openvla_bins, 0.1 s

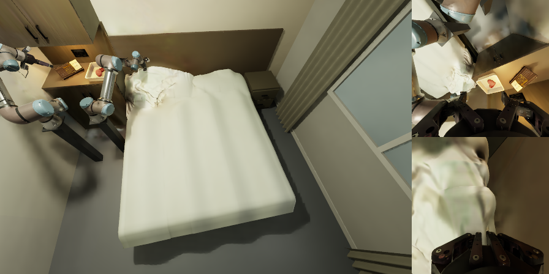R -772 -882 2107, 5 14 99, -12 -98 15, 10. L -1342 -612 1381, 25 -4 97, -93 -31 22, 88. Camera 1695, 4 -51 -86

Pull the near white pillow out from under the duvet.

132 136 107 129 127 129 0 140 124 134 131 141 143 255
